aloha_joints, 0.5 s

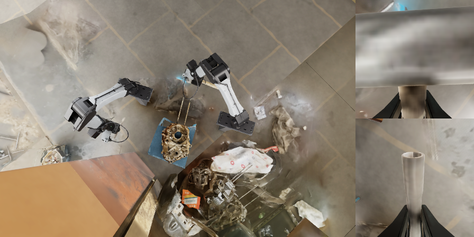R joints -25 141 47 2 -15 -23, 255 -381 174, 8 25 -96, -3 -97 -25, 15. L joints -128 154 74 -4 8 -36, -255 23 142, -18 1 -98, -98 5 18, 22. Camera 217 33 1542, -12 -4 -99, -32 95 0
[-2.230, 2.682, 1.287, -0.075, 0.145, -0.622, 0.22, -0.436, 2.468, 0.824, 0.040, -0.263, -0.404, 0.15]

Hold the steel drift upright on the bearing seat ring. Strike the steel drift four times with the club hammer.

[-2.294, 3.082, 1.562, -0.066, -0.021, -0.654, 0.00, -0.509, 2.974, 1.216, 0.091, 0.038, -0.363, 0.00]
